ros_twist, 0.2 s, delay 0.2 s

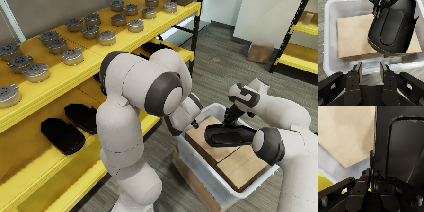R 636 109 28, -26 28 -93, -77 -64 2, 5. L 465 233 117, 39 -27 -88, -47 -88 7, 34. Camera -202 -15 959, 57 40 -72, 58 -82 -1

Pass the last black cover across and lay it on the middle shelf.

right_twist: {linear: {x: -0.001, y: 0.003, z: -0.002}, angular: {x: 0.01, y: -0.02, z: 0.00}}
right_gripper: {position: 0.000}
left_twist: {linear: {x: -0.005, y: -0.122, z: -0.018}, angular: {x: 0.02, y: -0.05, z: -0.41}}
left_gripper: {position: 0.034}
